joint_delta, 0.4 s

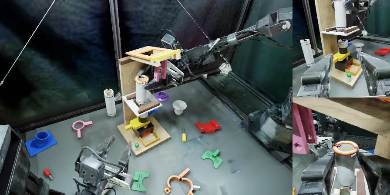R joints -50 17 20 -75 -72 50, 221 -8 251, -30 95 2, 95 30 1, 36. L joints -10 22 60 -53 -96 7, 111 108 150, 67 -72 17, -73 -68 0, 45. Camera -225 189 633, 67 -32 -67, -42 -91 1

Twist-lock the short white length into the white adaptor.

R498517517508492472464 L500500500500500500499
